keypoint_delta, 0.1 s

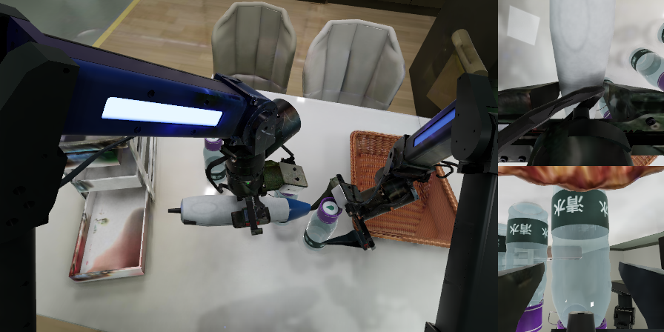R 173 601 295, -84 50 -19, 20 -2 -98, 78. L 11 500 275, 5 100 1, -16 0 99, 54. Camera 693, 2 80 60, 100 -3 0

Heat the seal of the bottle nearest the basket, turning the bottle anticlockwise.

R507502484525502564473508552 L500500500506500460493500540
